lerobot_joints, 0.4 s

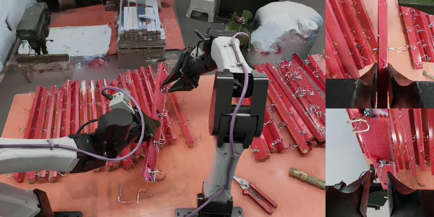R joints -5 106 93 -62 -49 19, 366 -129 208, 23 74 -63, -18 -61 -77, 27. L joints -59 77 34 23 -26 -51, 249 -79 161, 81 -49 -31, -22 -75 63, 15. Camera -182 -95 764, 63 -2 -78, -3 -100 0
{"right_j1.pos": -4.8, "right_j2.pos": 105.9, "right_j3.pos": 92.8, "right_j4.pos": -62.4, "right_j5.pos": -49.3, "right_j6.pos": 18.7, "right_grip.pos": 31, "left_j1.pos": -58.6, "left_j2.pos": 77.1, "left_j3.pos": 34.2, "left_j4.pos": 22.6, "left_j5.pos": -25.9, "left_j6.pos": -50.6, "left_grip.pos": 17}

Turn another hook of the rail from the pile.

{"right_j1.pos": -5.1, "right_j2.pos": 106.5, "right_j3.pos": 93.3, "right_j4.pos": -63.3, "right_j5.pos": -49.2, "right_j6.pos": 21.2, "right_grip.pos": 8, "left_j1.pos": -58.6, "left_j2.pos": 77.1, "left_j3.pos": 34.1, "left_j4.pos": 22.5, "left_j5.pos": -26.0, "left_j6.pos": -50.7, "left_grip.pos": 0}
